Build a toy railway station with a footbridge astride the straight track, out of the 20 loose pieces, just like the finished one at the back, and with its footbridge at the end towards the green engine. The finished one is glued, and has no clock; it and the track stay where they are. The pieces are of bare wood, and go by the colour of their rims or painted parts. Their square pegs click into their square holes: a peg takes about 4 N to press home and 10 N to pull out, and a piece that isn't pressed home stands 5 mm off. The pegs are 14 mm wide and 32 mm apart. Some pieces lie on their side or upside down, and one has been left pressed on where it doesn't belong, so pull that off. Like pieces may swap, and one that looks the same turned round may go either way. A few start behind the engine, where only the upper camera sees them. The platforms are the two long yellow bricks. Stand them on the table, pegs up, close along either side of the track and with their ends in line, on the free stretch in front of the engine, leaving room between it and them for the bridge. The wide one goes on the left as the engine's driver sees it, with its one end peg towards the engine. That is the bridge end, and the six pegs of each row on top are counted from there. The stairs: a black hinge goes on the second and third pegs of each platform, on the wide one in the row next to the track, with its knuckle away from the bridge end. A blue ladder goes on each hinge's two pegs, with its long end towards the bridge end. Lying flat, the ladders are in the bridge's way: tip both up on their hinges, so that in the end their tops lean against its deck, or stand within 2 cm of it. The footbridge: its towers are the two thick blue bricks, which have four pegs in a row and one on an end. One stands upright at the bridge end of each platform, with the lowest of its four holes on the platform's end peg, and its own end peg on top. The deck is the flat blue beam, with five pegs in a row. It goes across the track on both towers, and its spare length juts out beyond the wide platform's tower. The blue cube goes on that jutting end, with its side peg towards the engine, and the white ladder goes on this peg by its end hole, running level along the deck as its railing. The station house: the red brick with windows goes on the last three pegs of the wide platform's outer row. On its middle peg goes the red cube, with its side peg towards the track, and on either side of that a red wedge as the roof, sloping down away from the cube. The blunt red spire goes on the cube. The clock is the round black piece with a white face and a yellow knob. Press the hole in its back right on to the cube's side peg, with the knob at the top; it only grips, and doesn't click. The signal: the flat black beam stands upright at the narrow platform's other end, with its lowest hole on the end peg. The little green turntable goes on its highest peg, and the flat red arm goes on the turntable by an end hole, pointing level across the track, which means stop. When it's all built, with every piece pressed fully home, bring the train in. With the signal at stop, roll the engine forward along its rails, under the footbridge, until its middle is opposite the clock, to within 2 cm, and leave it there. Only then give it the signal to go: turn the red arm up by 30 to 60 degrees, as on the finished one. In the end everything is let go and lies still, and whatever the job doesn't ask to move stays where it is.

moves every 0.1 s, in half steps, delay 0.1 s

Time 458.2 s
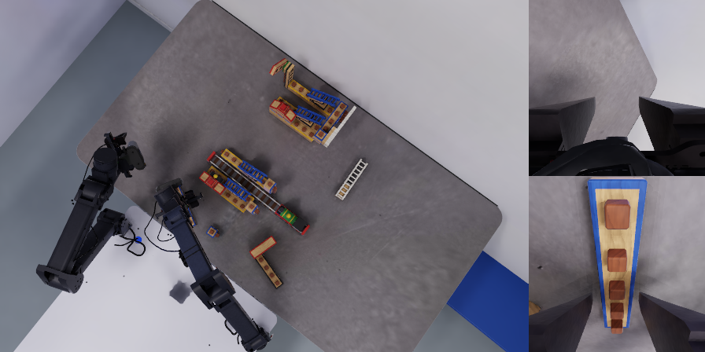C583 R422880277488594532408501462049 L386836324508564576482426565045

R501506502500500500460
R501502502500500500466
R501502502501500502470
R501502502501500502470
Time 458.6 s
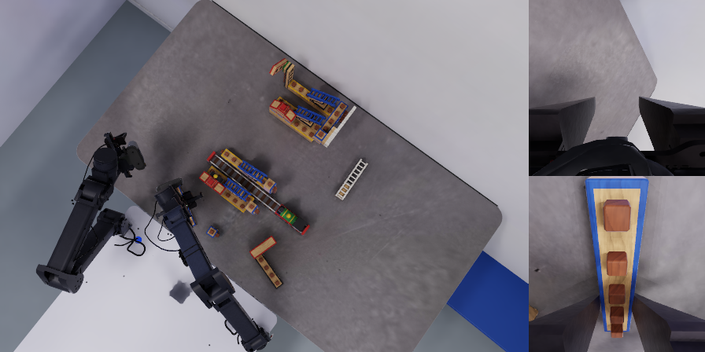C583 R422881277488594532408501462031 L386836324508564576482426565045

R501500502501500502470
hold
hold
hold
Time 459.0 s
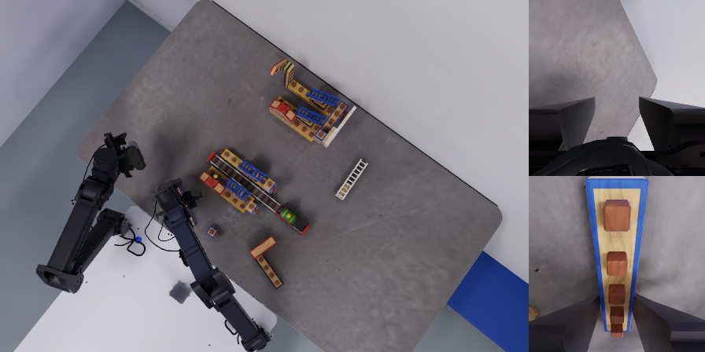C583 R422881277488594532408501462032 L386836324508564576482426565045

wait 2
R503480500
R504458499500502500490
R523428498501508502490
R537404500504516502490
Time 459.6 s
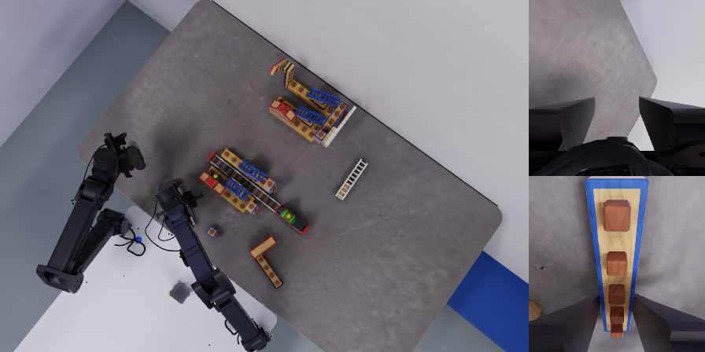C583 R423878277488594532407501463032 L386836324508564576482426565045

R553396501505522504490
R560398498505524504490
R564398496506526505490
R565400495507528507490
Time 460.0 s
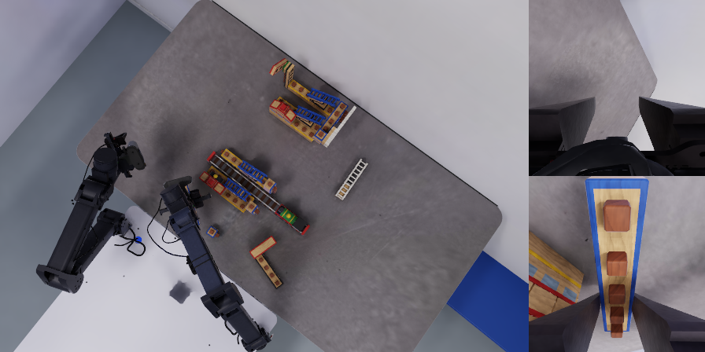C583 R432859279489592538403499475032 L386836324508564576482426565045

R572408494506530505490
R579414492504534505490
R577432494501534504490
R572444494501532504490
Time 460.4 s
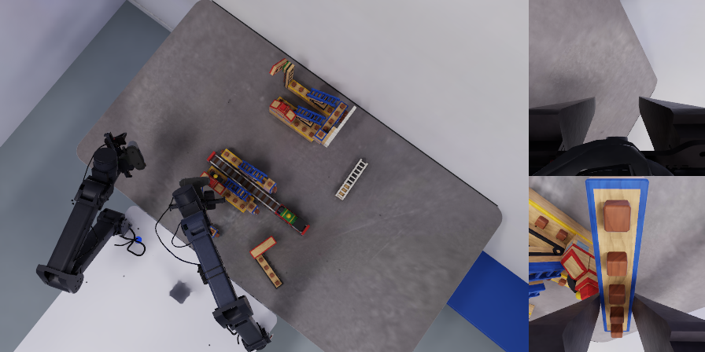C583 R446843279494589544400496494032 L386836324508564576482426565045

R562458494500528503490
R567468493498528501490
R571472493496532501490
R560476494496526501490
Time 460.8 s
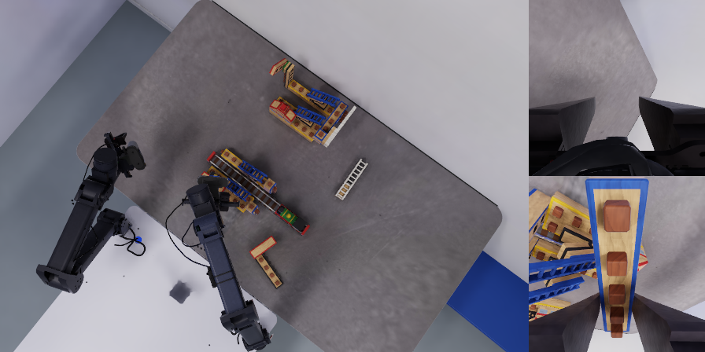C583 R458836279500589545401494512032 L386836324508564576482426565045

R561482493494528499490
R567488493493532500490
R557492493494526499490
R560500494492528499490
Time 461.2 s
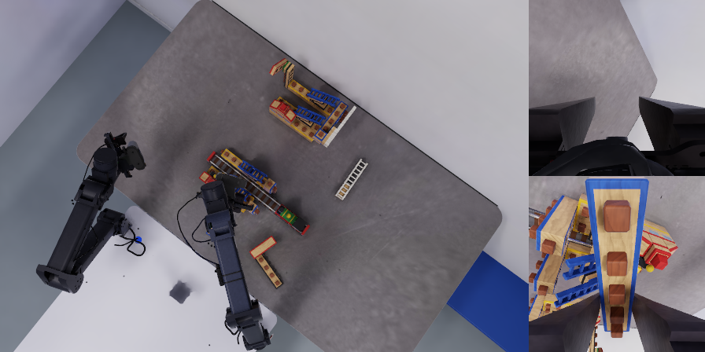C583 R471834280508590542405494530032 L386836324508564576482426565045

R564504493490530500490
R554502493492526499490
R559506492490526497490
R555508494490526497490
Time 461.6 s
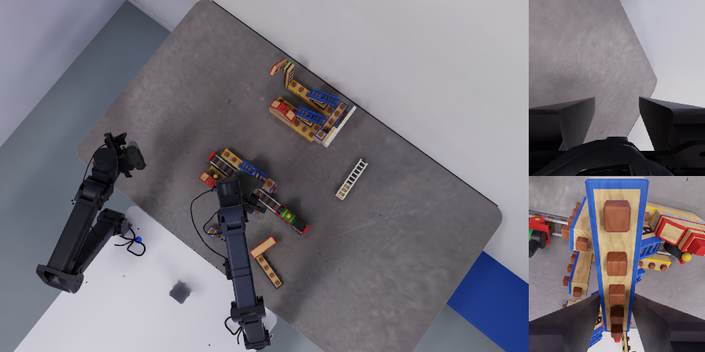C583 R482835280514592536411496546032 L386836324508564576482426565045

R551510492492524499490
R546510492493522497490
R534508493493518497490
R534508495493518497490
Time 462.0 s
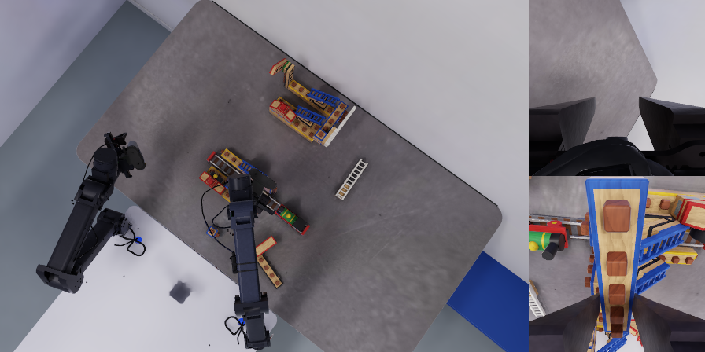C583 R491838280519593530418498558032 L386836324508564576482426565045

R531508492495516496490
R521502492496510498490
R511506492496506498490
R505510494
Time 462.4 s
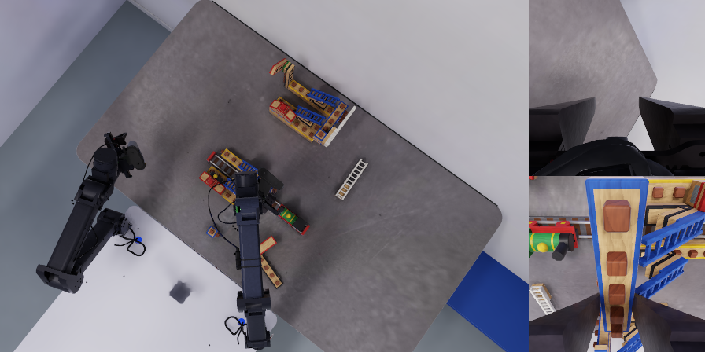C583 R495840280522594526423500564032 L386836324508564576482426565045

R503512493
R504512495
R504512495499504498490
R504504495
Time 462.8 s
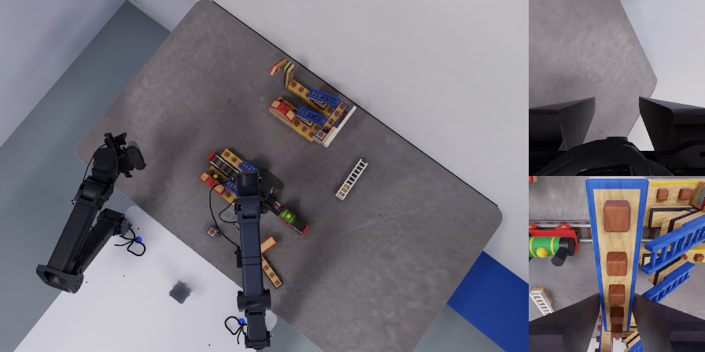C583 R496843280522594525424501565032 L386836324508564576482426565045

R504496495
R504492495
R503492493
R501492494
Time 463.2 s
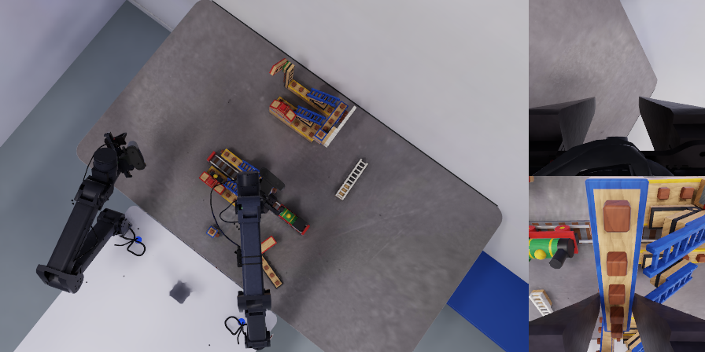C583 R496844280522594525424501565032 L386836324508564576482426565045

R501492494
R501494494
R499494496
R499496498
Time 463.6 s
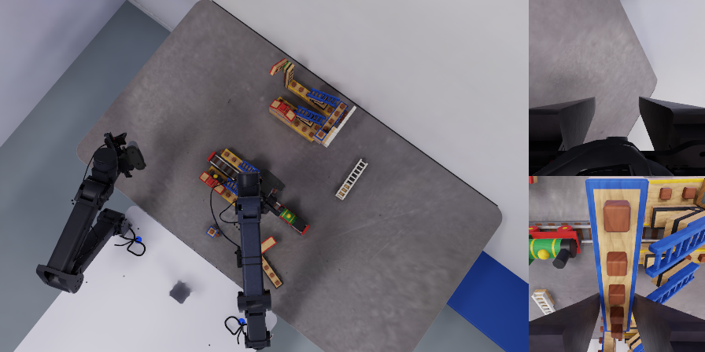C583 R497844280523594524425502566032 L386836324508564576482426565046

hold
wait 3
R496504501
R494510502
R494512502
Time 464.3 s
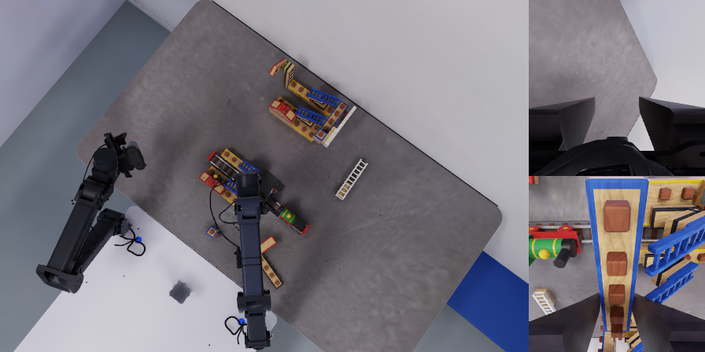C583 R496843279523594524425502566032 L386836324508564576482426565046

R498514501
R500512500
R500510500
R501508502
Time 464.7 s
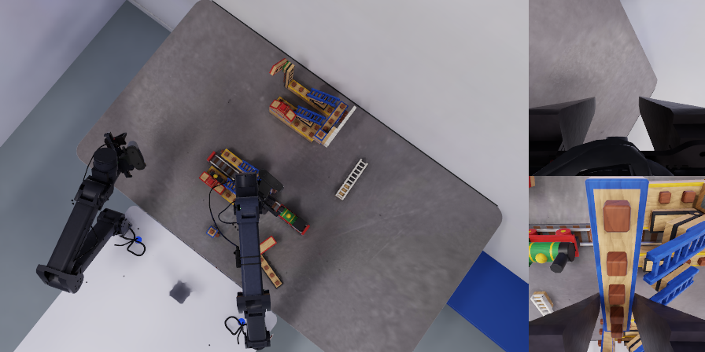C583 R496845279523594524425502566032 L386836324508564576482426565046

R501508502
R500510500
R500512500
R500510500
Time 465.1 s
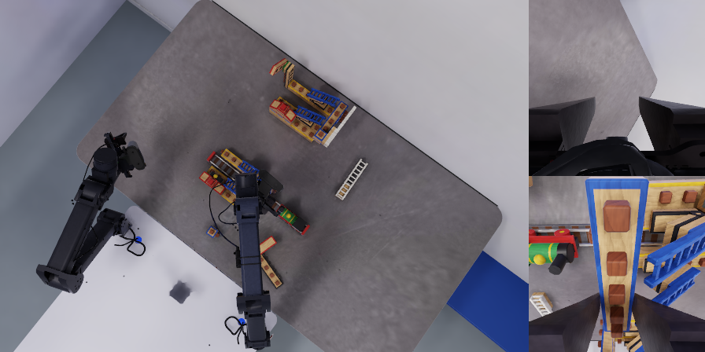C583 R496846279524594525425502566032 L386836324508564576482426565046

R500510500
R500510500
R500510500
R500510500
R500510500
R500508500
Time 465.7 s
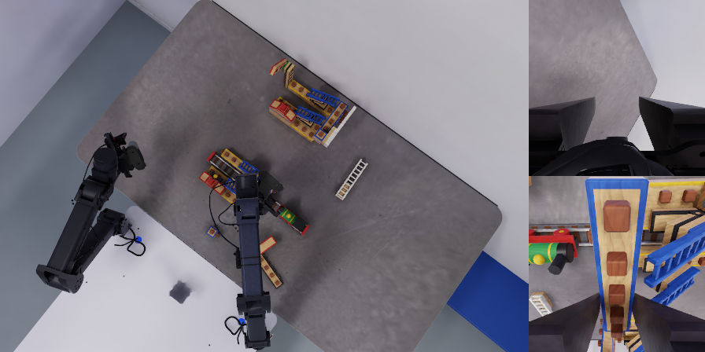C583 R496846279524594525425501566032 L386836324508564576482426565046

R499508498
R499508498
R499508498
R499506498
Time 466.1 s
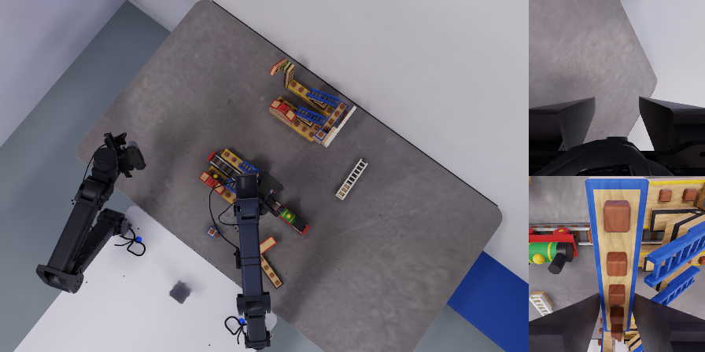C583 R496846280524594526425501566032 L386836324508564576482426565046

R499506498
R499506498
R499506498
R499504498
R499504498
R499506498
R499504498
R499504498
R499504498
R499504498
R499520491494500502490
R497538482487500502490
R495546479483498500490
R493552473480498500490
R500500500500500500490
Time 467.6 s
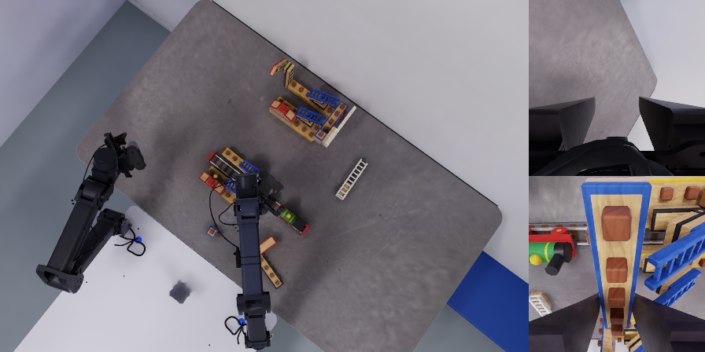C583 R496848280525593526425502566032 L386836324508564576482426565046

R500500500500500500490
R500504497
R499504496
R499502496
R497514490494500505490
R494524482490500507490
R495532476485500506490
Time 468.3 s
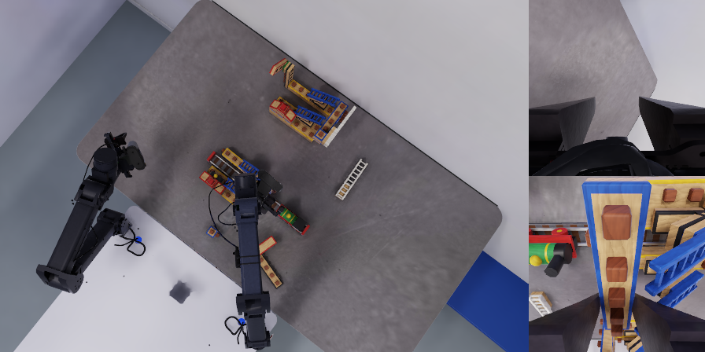C583 R496848280526593526425502566031 L386836324508564576482426565046

R492540471481498504490
R492542469480498507490
R491544464481498509490
R493542466480498510490
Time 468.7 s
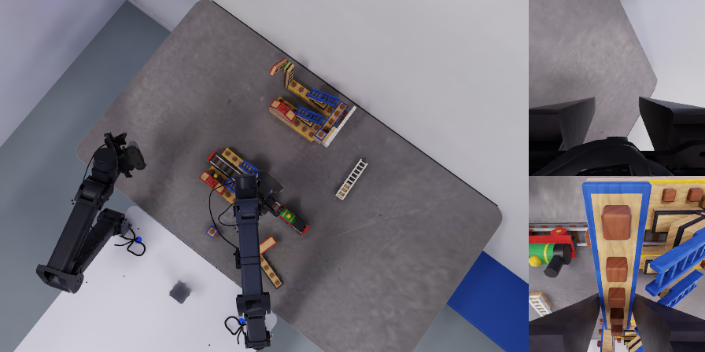C583 R496849280525593527424501566031 L386836324508564576482426565046

R491540467475500510490
R489540468474500509490
R487540465475498506490
R491526474484498505490
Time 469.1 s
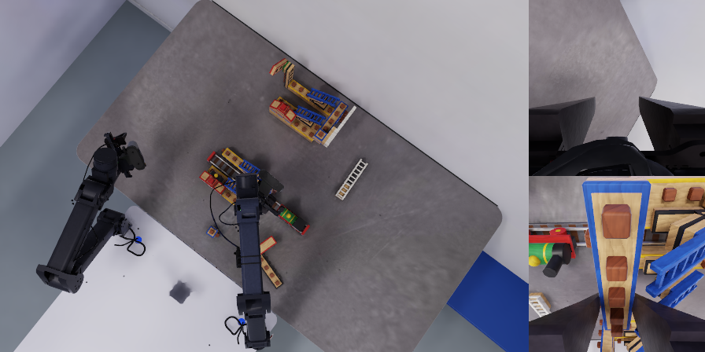C583 R496849280525593526425502566032 L386836324508564576482426565046

R494512482492500503490
R497502490497500502490
R498496497500500503490
hold
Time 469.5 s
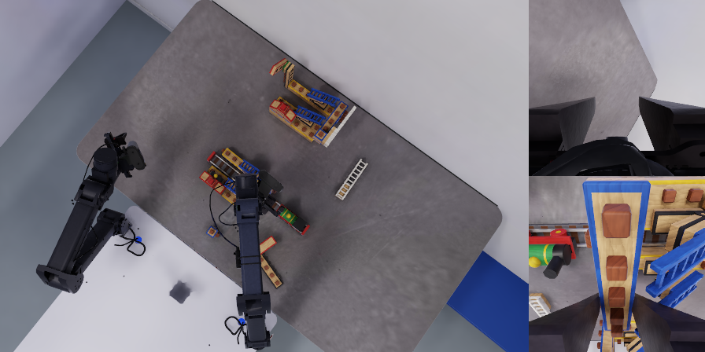C583 R496849280525593526425502566031 L386836324508564576482426565046

hold
R499500496
R499500496
R499500496
R499500496
R499500496
hold
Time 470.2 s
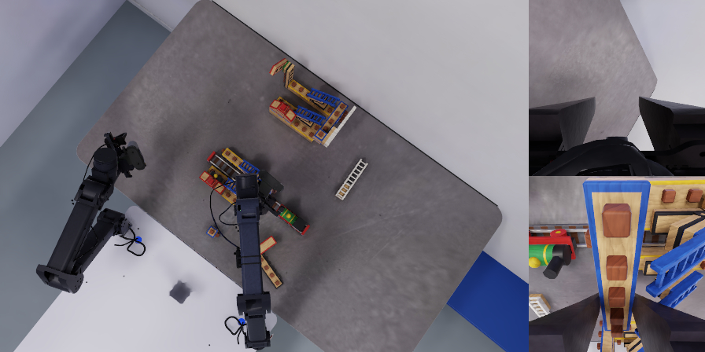C583 R496849280524594526425501566031 L386836324508564576482426565046

hold
R498500497
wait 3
R499500498500500500515 L515496484506508491500
R499500498500500500515 L534494468513514483500
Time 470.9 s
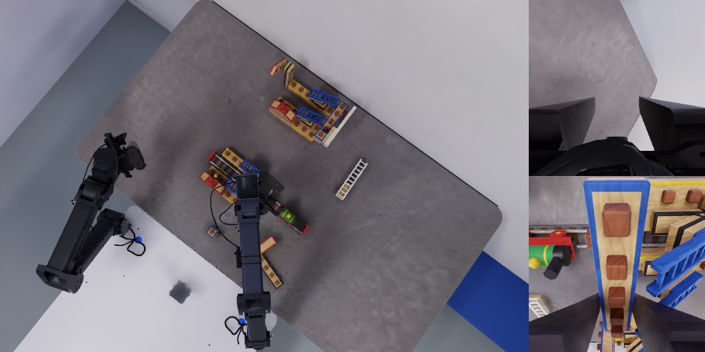C583 R496849280523594526425501566032 L387836323508564576482426564046

R500500497498500501513 L550490456517522475500
R499492506 L556490454520526473500
R494468502 L556488452519528471500
R492448496 L556488452517530473500
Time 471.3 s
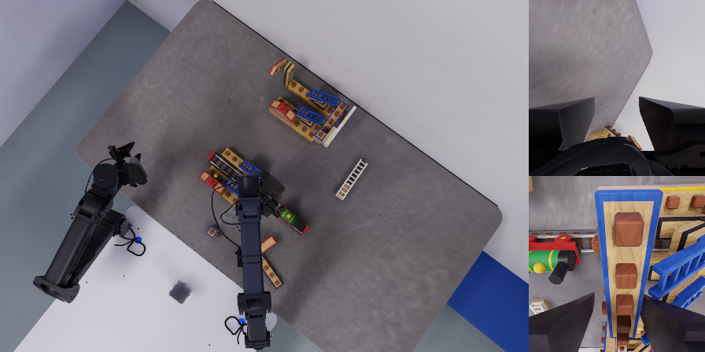C583 R496850278522595522425502566045 L395835315528553580479422559046

R508442474502502499500 L550490456514528475500
R532448455502508496500 L543494461511524477500
R542456452504510495500 L536494469509520481500
R553466447504514492500 L532494469507520483500
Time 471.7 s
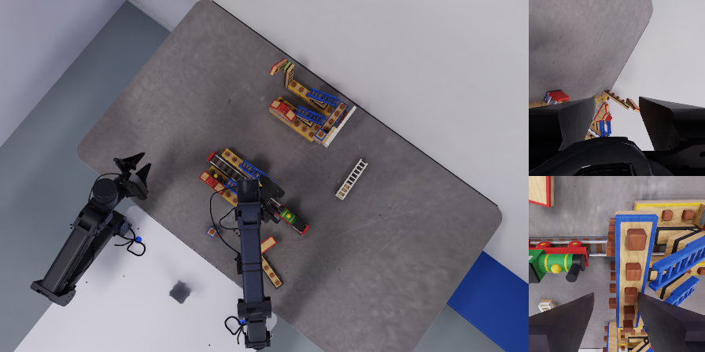C583 R496843272519596520425501566045 L403834307548540578477420555046

R561474441503514490500 L532496469507520483500
R568476433502516489500 L534498468507522483500
R547482463504510492500 L524498478505514486500
R540482471507510493500 L522496476503514488500
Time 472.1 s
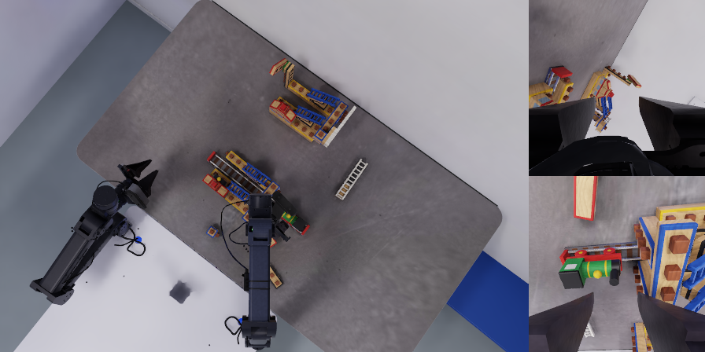C583 R504840259522596516431504572046 L409833301561531573476420554046

R547484459507512493500 L526498471505518486500
R556482447507514493500 L531500468505522484500
R542482469510510493500 L521500478503516488500
R542486469510512493500 L522498476502516489500
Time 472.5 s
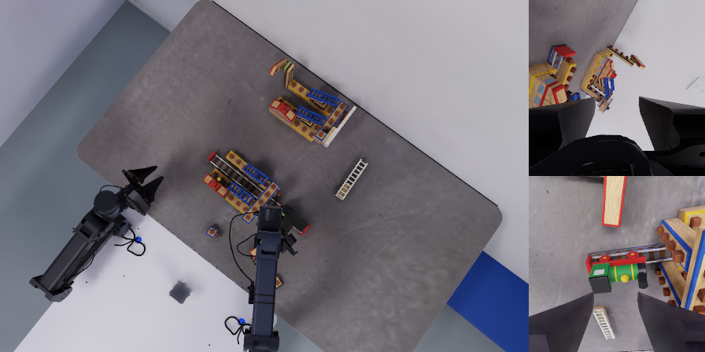C583 R511839250523596514436505577046 L414834296571524566476420555046

R548488460510514493500 L526500471502520489500
R556484447509518491500 L531504465501524487500
R540484471509512491500 L521500475500516490500
R542486469509512491500 L521502475497518492500
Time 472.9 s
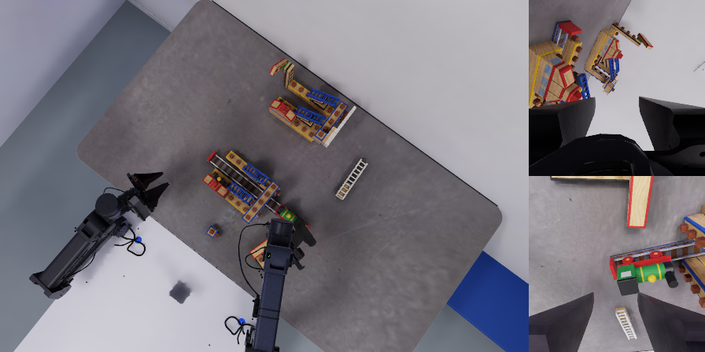C583 R517839240525596512443504582046 L418834291580518557477421557046

R550490456509516491500 L526504471495520494500
R558486443510522490500 L532508462494526495500
R541486468510514490500 L521504475496518495500
R542488469509516491500 L521508475493516497500
